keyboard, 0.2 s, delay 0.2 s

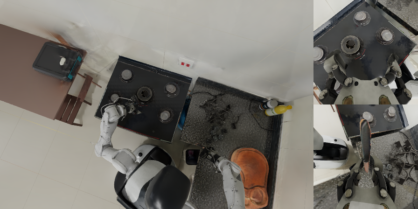R 334 1190 -58, -50 67 55, 58 -21 79, 17. L -142 1217 269, 70 60 39, 48 2 -88, 120. Camera 1406, 0 98 22, 100 0 0

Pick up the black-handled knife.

R> a10 r8 w6 i1 q2 j2 x17
